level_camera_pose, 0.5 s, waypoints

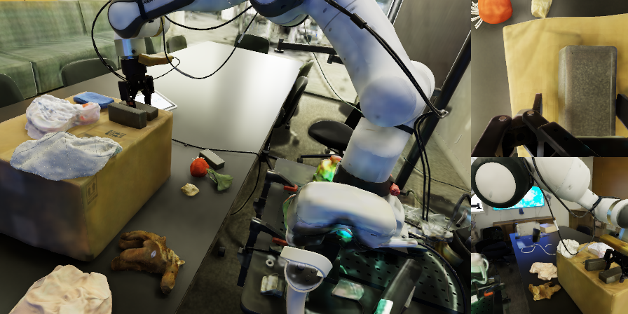R -250 408 909, 20 97 -16, -35 -8 -93, 77. Camera 688, 8 51 86, 99 -16 0
R437602477520597484465492407077

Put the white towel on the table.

R437582474517598487479491403087
